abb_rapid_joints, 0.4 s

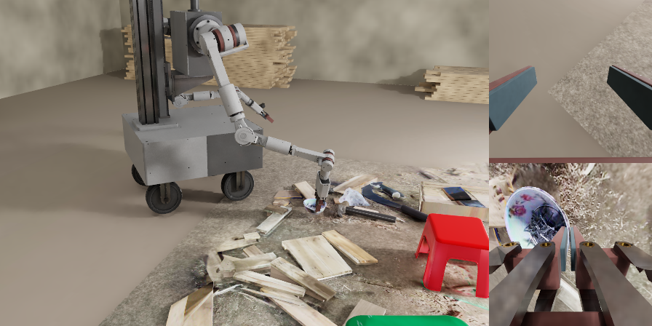R joints 104 -65 -70 -52 39 81 -17, 435 -531 74, 11 34 -93, -29 -88 -36, 4. L joints -80 -89 102 -103 14 46 -17, 645 395 238, 75 1 -66, 0 -100 -2, 78. Torso joints 86. Base. Camera -603 -2115 972, 37 86 -34, 92 -39 0
T_ROB_R: MoveAbsJ [103.7,-65.3,-69.7,-52.5,38.8,81.3,-17.3], vmax, fine, tool0;
T_ROB_R: g_MoveTo 3.8;
T_ROB_L: MoveAbsJ [-80.3,-88.6,102.2,-102.8,14.2,46.1,-16.8], vmax, fine, tool0;
T_ROB_L: g_MoveTo 78.2;
Set_torso [86.0];
Set_base [0.0,0.0,0.0];

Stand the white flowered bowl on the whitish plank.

T_ROB_R: MoveAbsJ [101.5,-65.2,-68.7,-57.7,39.4,83.2,-13.8], vmax, fine, tool0;
T_ROB_R: g_MoveTo 0.0;
